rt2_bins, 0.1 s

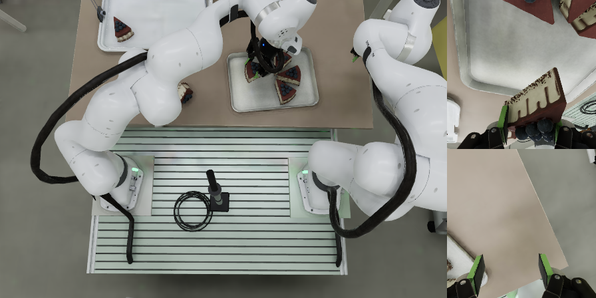R 366 -509 142, 0 0 -100, -46 -89 0, 74. L 361 -114 95, -21 37 -90, -87 -49 0, 58. Camera -168 -22 1148, 21 1 -98, 2 -100 0

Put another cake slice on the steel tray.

0 128 128 128 128 128 128 40 128 128 128 128 128 128 85
